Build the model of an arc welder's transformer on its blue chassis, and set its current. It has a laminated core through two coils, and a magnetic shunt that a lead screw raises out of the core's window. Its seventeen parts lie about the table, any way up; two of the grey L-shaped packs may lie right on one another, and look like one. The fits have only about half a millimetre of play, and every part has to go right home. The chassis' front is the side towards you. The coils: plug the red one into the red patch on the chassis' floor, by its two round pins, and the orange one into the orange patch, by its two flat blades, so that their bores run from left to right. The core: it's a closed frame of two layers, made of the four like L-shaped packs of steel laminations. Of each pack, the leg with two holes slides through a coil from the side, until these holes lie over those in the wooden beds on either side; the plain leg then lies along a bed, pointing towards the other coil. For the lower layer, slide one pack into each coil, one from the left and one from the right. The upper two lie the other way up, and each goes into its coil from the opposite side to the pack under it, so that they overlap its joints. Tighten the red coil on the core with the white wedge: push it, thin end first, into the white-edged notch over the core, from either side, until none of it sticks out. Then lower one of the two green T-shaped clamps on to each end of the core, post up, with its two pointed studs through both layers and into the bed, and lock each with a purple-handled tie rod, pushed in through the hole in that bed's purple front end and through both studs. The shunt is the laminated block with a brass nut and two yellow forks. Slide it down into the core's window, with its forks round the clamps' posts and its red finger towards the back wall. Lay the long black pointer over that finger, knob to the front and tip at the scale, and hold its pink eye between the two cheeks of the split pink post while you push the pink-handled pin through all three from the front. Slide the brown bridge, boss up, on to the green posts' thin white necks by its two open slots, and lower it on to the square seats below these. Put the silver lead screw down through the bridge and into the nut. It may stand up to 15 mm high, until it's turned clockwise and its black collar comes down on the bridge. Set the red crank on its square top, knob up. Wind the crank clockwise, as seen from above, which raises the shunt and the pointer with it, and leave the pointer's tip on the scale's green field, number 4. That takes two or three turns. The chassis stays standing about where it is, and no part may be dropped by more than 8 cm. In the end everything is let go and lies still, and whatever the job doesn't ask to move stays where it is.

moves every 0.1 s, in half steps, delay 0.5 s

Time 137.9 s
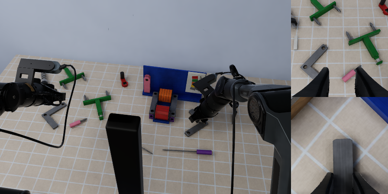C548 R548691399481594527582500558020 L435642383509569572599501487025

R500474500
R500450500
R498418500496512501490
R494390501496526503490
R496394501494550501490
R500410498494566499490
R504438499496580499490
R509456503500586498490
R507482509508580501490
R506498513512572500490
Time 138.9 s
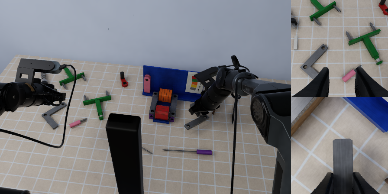C548 R548681399483595527586502550020 L435642383509569572599501487025

R504522512512550500490
R503542510510530500490
R495546507506514501490
R487538506504506499490
R489518508
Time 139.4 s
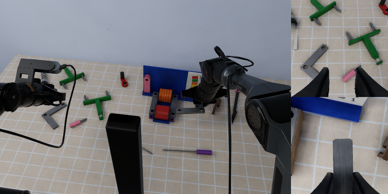C548 R547673400500595530600500500020 L435642383509569572599501487025

R495502507
R501494506
R503490506
R503490506
R503492504
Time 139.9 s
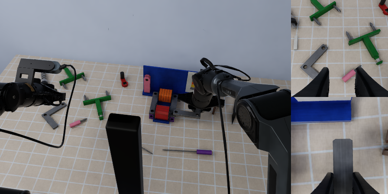C548 R546682401506594532598500482020 L435642383509569572599501487025

R502492502
R502492502
R500494500
R500494500
hold
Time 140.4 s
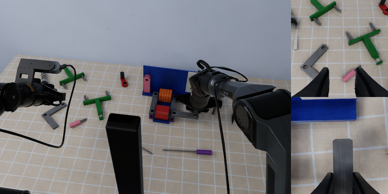C548 R545682401507594533598499482020 L435642383509569572599501487025

hold
hold
hold
hold
R498504502500498502490
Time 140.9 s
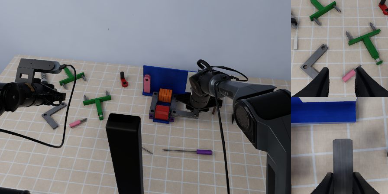C548 R545682402507594534598500482020 L435642383509569572599501487025

R494506503499498504490
R489506506
R483506507
R485506506
R488508504
R492508501
R494508501
R492508501
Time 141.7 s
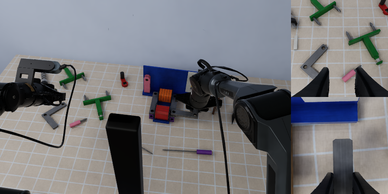C548 R545681402505594534598501482020 L435642383509569572599501487025

R492508501
R494506501
R496504501
hold
hold
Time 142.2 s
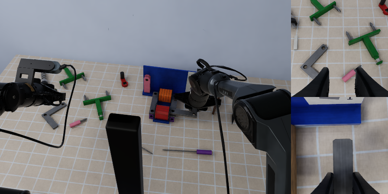C548 R544681402505594535598501483020 L435642383509569572599501487025

hold
R494500499502500502490
R488500498
R484500498
R486500498
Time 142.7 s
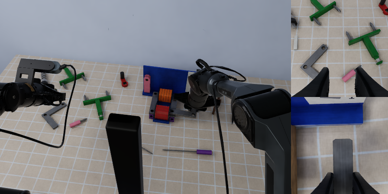C548 R544682403505594534598502482020 L435642383509569572599501487025

R484500500503500504490
R482498503
R479496505
R479496505
R481496505
R483496505
R489496506
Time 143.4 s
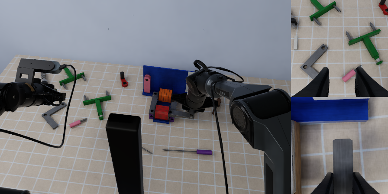C548 R542683402504594533598502482020 L435642383509569572599501487025

R497496505
R493496505
R487496506
R481496507
R483496505
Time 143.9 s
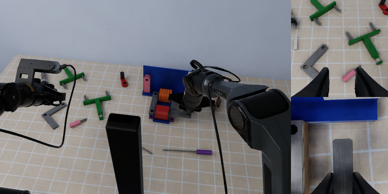C548 R539683403504594534598503482020 L435642383509569572599501487025

R481496505
R477496506
R473496506
R477496506
R477496506
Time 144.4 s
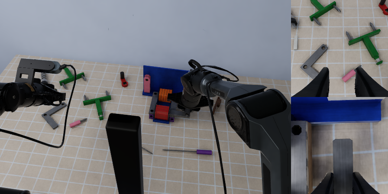C548 R538683403504594533598502482020 L435642383509569572599501487025

R475496506
R473496506
R477496506
R477496506
R475496506
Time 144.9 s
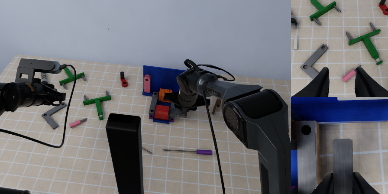C548 R536683403504594533598502482020 L435642383509569572599501487025

R473496506503500504490
R477496506
R483498505
R486498504
R488496504
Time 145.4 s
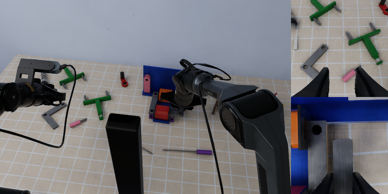C548 R533683404504594533598502482020 L435642383509569572599501487025

R490498503
R490498503
R490496503
R490498503
R492498503
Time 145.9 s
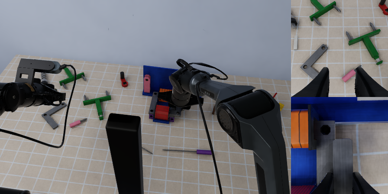C548 R531683404504594533599502483020 L435642383509569572599501487025

R494498503
R496498503
R496498503
R498500502502500502514
R504502501500500500506
R508502499
R509504495
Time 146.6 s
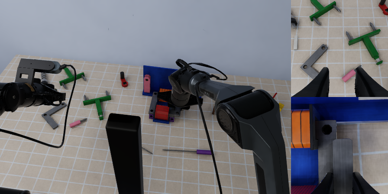C548 R530683404504594534598502482020 L435642383509569572599501487025

R515488492495500497500
R519468491495500495500
R536472484495500495500
R559484479495500491500
R574506468490498487500
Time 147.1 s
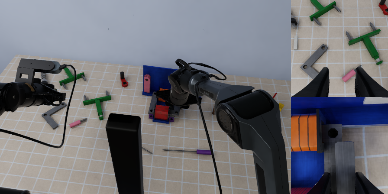C548 R529682405502593536598505482026 L435642383509569572599501487025

R586520467488498486500
R567530474490498487500
R545536479490498489500
R526538484493498491500
R518540487490498489500
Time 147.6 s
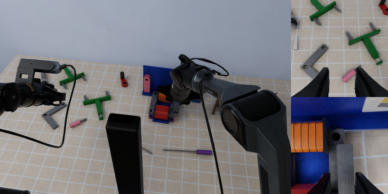C548 R530676405500592538598507482026 L435642383509569572599501487025

R520538485490498489500
R524534482488500490500
R526524484490500489500
R526522482490498489500
R528522484490498489500
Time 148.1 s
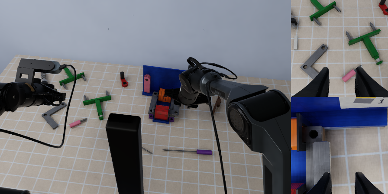C548 R535679404501593538598506482026 L435642383509569572599501487025

R528522482490498489500
R526520484491500491500
R522516487491500493500
R518514487491500495500
R514514488493500495500
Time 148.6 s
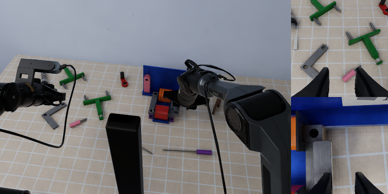C548 R535681404502593538598506482026 L435642383509569572599501487025

R505508493
R496496501
R495492505
R495492505
R495492505
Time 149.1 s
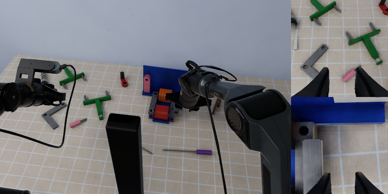C548 R537683403504594535598502483026 L435642383509569572599501487025

R495492505
R495492505
R495494505
R497494505
R498496502
R498496502
hold
R494498503
R488500502
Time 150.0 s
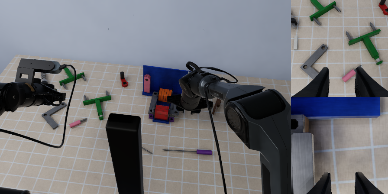C548 R538684402506594533598500482026 L435642383509569572599501487025

R484502502
R482504501
R484506500
R486508498
R484510498
R480510499
R486512498
